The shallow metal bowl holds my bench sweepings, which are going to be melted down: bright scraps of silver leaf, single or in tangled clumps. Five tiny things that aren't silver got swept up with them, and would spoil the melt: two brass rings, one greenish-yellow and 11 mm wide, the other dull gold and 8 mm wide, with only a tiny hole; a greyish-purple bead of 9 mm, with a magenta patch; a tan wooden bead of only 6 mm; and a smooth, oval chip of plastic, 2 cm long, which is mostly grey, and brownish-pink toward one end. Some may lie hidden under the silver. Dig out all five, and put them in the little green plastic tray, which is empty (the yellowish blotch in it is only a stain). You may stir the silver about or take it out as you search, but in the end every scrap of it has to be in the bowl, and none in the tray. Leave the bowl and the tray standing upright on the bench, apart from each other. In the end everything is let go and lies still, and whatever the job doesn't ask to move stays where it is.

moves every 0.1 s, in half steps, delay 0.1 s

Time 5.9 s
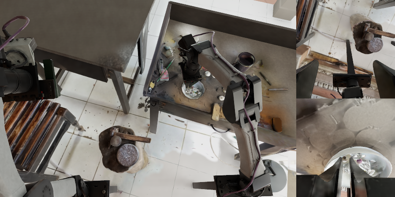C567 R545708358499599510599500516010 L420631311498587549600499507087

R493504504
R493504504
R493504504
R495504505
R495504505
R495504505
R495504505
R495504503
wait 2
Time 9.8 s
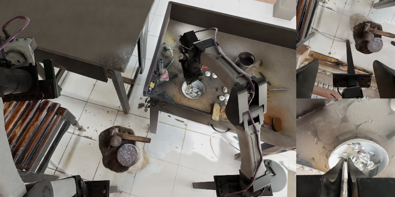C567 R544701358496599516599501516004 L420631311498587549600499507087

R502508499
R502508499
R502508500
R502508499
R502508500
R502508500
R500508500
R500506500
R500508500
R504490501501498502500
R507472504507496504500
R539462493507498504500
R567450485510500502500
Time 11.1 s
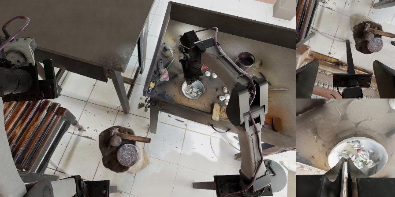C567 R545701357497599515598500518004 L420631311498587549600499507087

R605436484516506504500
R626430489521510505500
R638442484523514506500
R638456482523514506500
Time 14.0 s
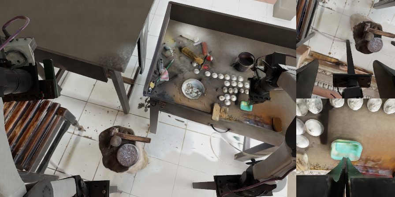C567 R609701333503599517599500485000 L420631311498587549600499507087

R459448509513552515500
R438440520514562520500
R423438529513568522500
R405442535508572527500
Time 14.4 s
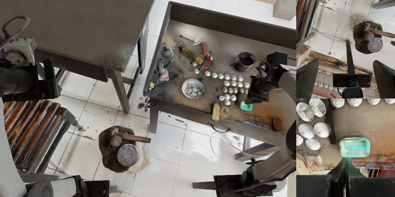C567 R605699334501598520593507463000 L420631311498587549600499507087

R396444539503578530500
R396448539499582531514
R397458535493584531514
R401474528484584531512
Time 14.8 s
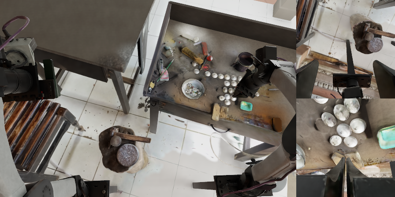C567 R591694341496597523574519436008 L420631311498587549600499507087

R406486525478584532500
R415496519475582529500
R422498516474578525500
R431502512474570521500
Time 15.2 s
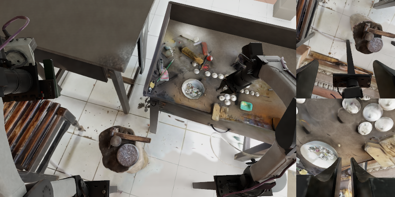C567 R577694345490598519543522412014 L420631311498587549600499507087

R440508510473562516500
R456516504475546510500
R469522499476534507500
R481520495481522504500
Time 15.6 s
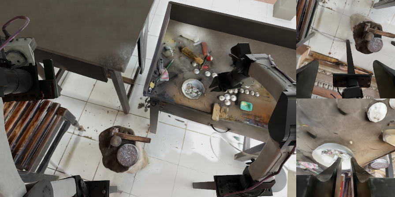C567 R570698348486598512518514403014 L420631311498587549600499507087

R485516492483514502500
R487504493487508501500
R487494493492504500500
R489488493494504501500
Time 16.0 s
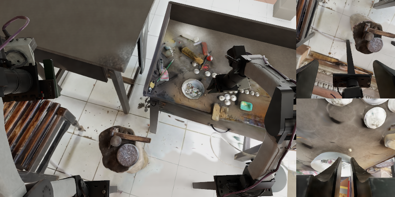C567 R569703348486599507512509401014 L420631311498587549600499507087

R489486493494504501500
R487486493494502501500
R487486493494502501500
R490488491494502501500
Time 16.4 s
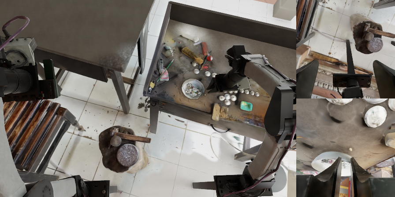C567 R569702348486599507511509401014 L420631311498587549600499507087

R495496488494502501500
R500500492
R501500496
hold
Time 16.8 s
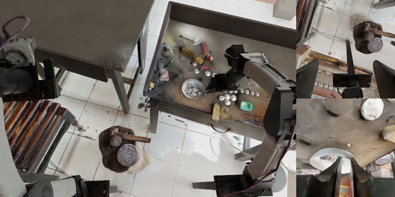C567 R568701347486599505510506401014 L420631311498587549600499507087

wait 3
R498502500
R495504497500498500500
R497512495498498500500
R497520495494498499500
R497530497492498498500
R499536498492498500500
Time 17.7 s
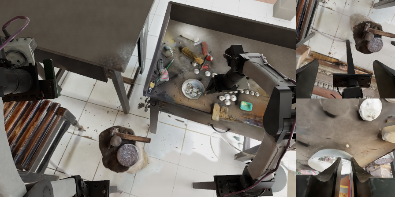C567 R567703347486599503510504401014 L420631311498587549600499507087

R499532498492498498500
R500526500494500499500
R500518502
R500514502
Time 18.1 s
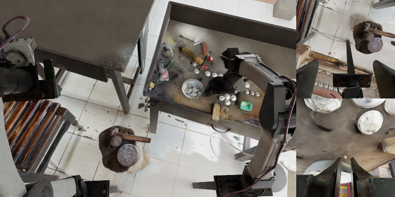C567 R567708346486599498510499401014 L420631311498587549600499507087

R500508502
R500506502
R499504504
R499504504
R499504504
R499504504
R499504504
R499504504
R501502504
R501502502
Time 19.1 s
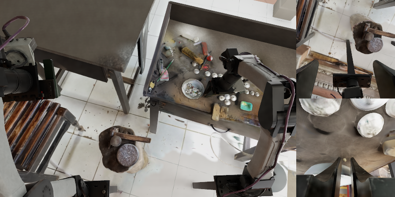C567 R567709346486599497511498401014 L420631311498587549600499507087

hold
hold
hold
hold
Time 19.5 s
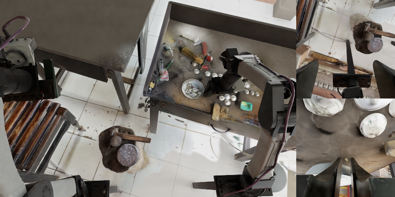C567 R567709347486599498511499401014 L420631311498587549600499507087

hold
R503502497
R501502496498500500495
R501502496498500500495
R500500498498500500495
R500500498498500500495
R500500498498500501495
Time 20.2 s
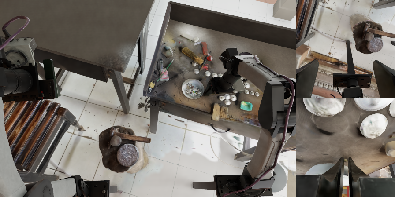C567 R567709347486599498511499401006 L420631311498587549600499507087

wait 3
R500480498504500501508
R500458498508498500500
R503420497521492499500
R505382497535484500500
R542372487541472493500
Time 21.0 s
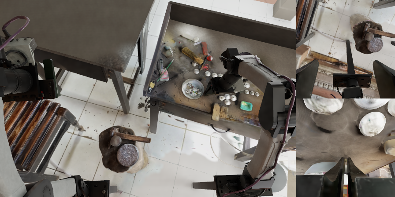C567 R567707346486599500511501401004 L420631311498587549600499507087

R578384482544462488500
R614428470534452477500
R638462463528446468500
R639480468526436461500
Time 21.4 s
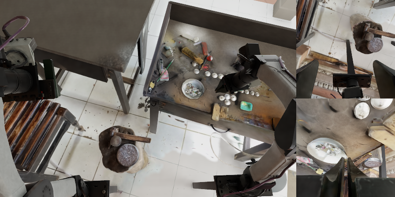C567 R577692342488598514526517405004 L420631311498587549600499507087

R635484471527426457500
R626484479525422457500
R621486486521420456500
R605494492514424458500
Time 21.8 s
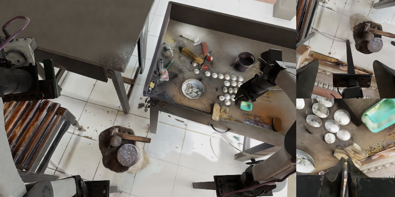C567 R596694335498599516555514418004 L420631311498587549600499507087

R592502495509428463500
R566512499505444472500
R547524501499460479500
R532532506497474487500
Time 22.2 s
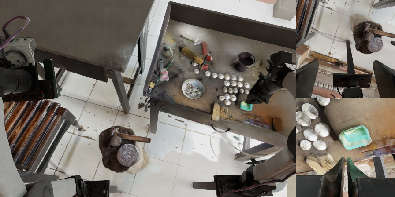C567 R607696332504598517579507439004 L420631311498587549600499507087

R523536506496484491500
R520520509500490492500
R520506511504494493500
R520496513508496492500
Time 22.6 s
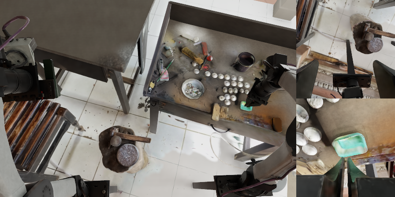C567 R608701331504599511583503445004 L420631311498587549600499507087

R519494515508498492500
R517494514508498492500
R518494512508498492500
R516494512508498494500
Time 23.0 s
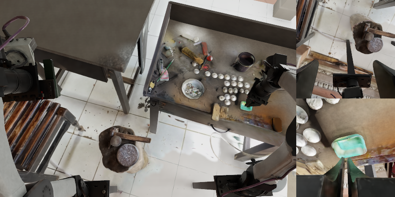C567 R608702332505599512584502445004 L420631311498587549600499507087

R512494509505500495500
R507494504
R502496500
R500496500
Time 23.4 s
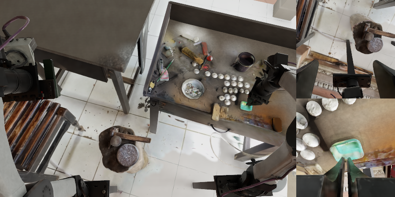C567 R610702333507599514584501446004 L420631311498587549600499507087

R500496500
R498496500
R498496500
R498496500
R498496500
R498496500
R498496500
R498496500
R504504499500502502500
R511514496495504503500
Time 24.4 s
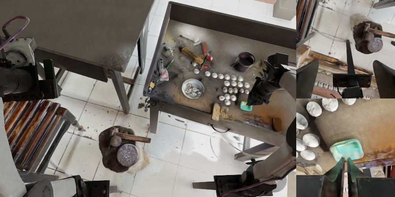C567 R610701333508599514584501446004 L420631311498587549600499507087

R514524495493504504500
R513536497489504504500
R507540498488502505500
R502542500486500505500
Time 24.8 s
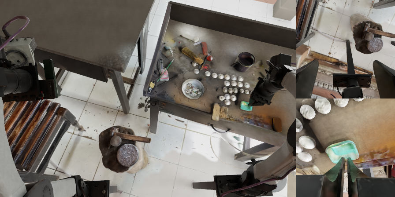C567 R612702332508599513583501444004 L420631311498587549600499507087

R501530502491500504514
R501522506495500503511
R502516509498500501506
R502516509
